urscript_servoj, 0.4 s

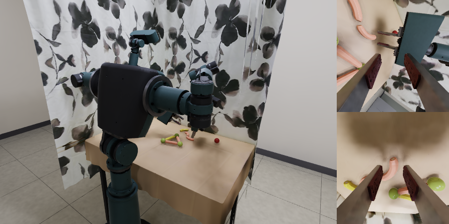R joints 18 118 63 43 52 58 66, 470 -63 43, -8 24 -97, -94 -34 -1, 29. L joints -109 -116 117 -114 -23 83 -56, 431 20 136, 27 -85 -45, 32 -37 87, 34. Camera -573 -728 656, 72 61 -34, 65 -76 0
servoj([0.3062, 2.0625, 1.1040, 0.7503, 0.9059, 1.0053, 1.1472]) # right
rq_move(168) # right
servoj([-1.9017, -2.0228, 2.0388, -1.9829, -0.3992, 1.4467, -0.9715]) # left
rq_move(156) # left

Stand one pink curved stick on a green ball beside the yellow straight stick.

servoj([0.2562, 2.0648, 1.0935, 0.7295, 0.9088, 0.9770, 1.1500]) # right
rq_move(167) # right
rq_move(153) # left
